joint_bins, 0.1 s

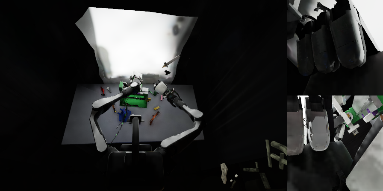R joints -39 -58 81 -23 44 -78, 572 -208 163, 38 27 -88, -56 -69 -45, 89, tips 34 133 70, 39 17 79, 26 76 4, 40 74 -8, 53 73 -26. L joints 0 -100 89 66 53 9, 582 15 210, 4 -32 -95, 99 -8 7, 22, tips 37 -97 70, 36 -48 72, 20 -73 12, 33 -72 -2, 47 -71 -16. Camera -172 -18 1301, 51 -3 -86, -1 -100 2

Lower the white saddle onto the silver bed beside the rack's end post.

128 128 128 128 128 128 251 128 128 128 128 128 128 128 128 128 128 128 128 128 128 128 131 128 128 131 126 124 0 128 128 128 128 128 128 128 128 128 128 128 128 128 128 128
